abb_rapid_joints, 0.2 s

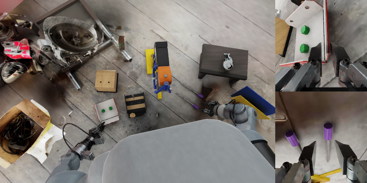R joints -91 78 64 88 148 1 65, 208 -385 53, 37 31 -87, -64 77 1, 30. L joints 89 -51 -3 -70 49 -29 -17, 233 211 28, 60 -60 -54, -71 -9 -70, 14. Camera 102 32 1203, 24 -5 -97, -22 -98 0
T_ROB_R: MoveAbsJ [-91.3,78.5,63.5,87.6,147.8,1.4,65.0], vmax, fine, tool0;
T_ROB_R: g_MoveTo 30.4;
T_ROB_L: MoveAbsJ [89.2,-50.5,-2.8,-69.7,48.7,-29.3,-17.0], vmax, fine, tool0;
T_ROB_L: g_MoveTo 13.9;

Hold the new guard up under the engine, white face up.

T_ROB_R: MoveAbsJ [-93.0,78.1,62.3,88.4,149.4,2.2,63.2], vmax, fine, tool0;
T_ROB_R: g_MoveTo 30.8;
T_ROB_L: MoveAbsJ [88.7,-50.9,-2.5,-69.4,48.7,-29.3,-16.8], vmax, fine, tool0;
T_ROB_L: g_MoveTo 13.6;
